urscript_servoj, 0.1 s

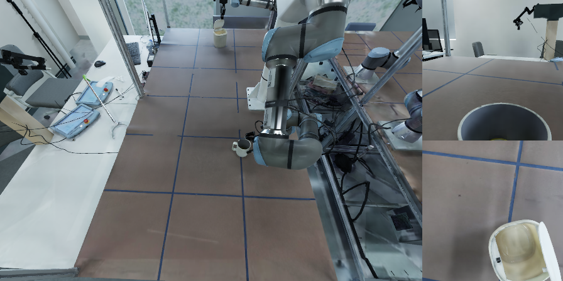R joints 94 -110 118 -97 136 -13, 345 -793 278, 4 3 -100, 16 -99 -2, 26. L joints 24 -85 -114 -26 -36 -189, 197 509 65, 91 32 -26, 33 -94 0, 88. Camera 376 1122 1023, 2 -57 -82, -100 -4 0
servoj([1.6442, -1.9280, 2.0511, -1.7010, 2.3753, -0.2187]) # right
rq_move(181) # right
servoj([0.4124, -1.4798, -1.9842, -0.4558, -0.6256, -3.3044]) # left
rq_move(0) # left

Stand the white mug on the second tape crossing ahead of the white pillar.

rq_move(180) # right
servoj([0.4014, -1.4810, -1.9744, -0.4716, -0.6198, -3.2930]) # left
